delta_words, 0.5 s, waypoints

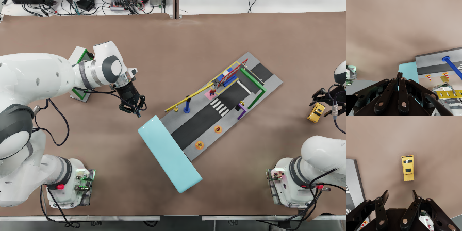R 699 939 366, -20 96 -17, 74 3 -67, 72. L -171 909 334, 26 82 -50, 90 -2 43, 0. Camera 1045, -1 94 34, 100 1 0

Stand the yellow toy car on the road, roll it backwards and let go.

R right 20 down 13 away 3 tipnear 2 cw 3 tipright 1 close 1 L right 0 open 1
